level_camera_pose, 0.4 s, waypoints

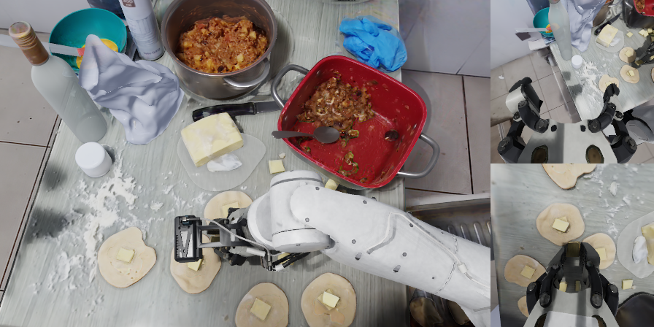R -47 760 171, -50 86 2, -6 -6 100, 25. L -410 555 215, 39 58 71, 86 3 -50, 120. Camera 815, 0 92 39, 100 0 0
R488690293450586502494494600025 L397639304539558571586503450120

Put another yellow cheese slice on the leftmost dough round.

R455690289450586502494494600016
